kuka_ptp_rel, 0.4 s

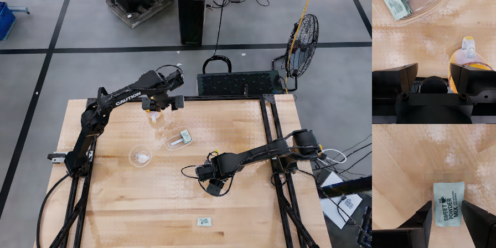R joints 10 102 62 -51 -1 38, -49 -168 35, 0 -2 -100, 88 -48 1, 34. L joints 33 131 125 -79 -1 -57, 247 67 123, 6 -8 -99, 0 100 -8, 52. Camera -211 -28 996, 40 0 -91, -2 -100 -1

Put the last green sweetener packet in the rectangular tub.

R: GRIP(28.9)
L: PTP_REL {A1 8.08, A2 -4.30, A3 -2.47, A4 -3.08, A5 0.34, A6 21.16}
L: GRIP(51.9)
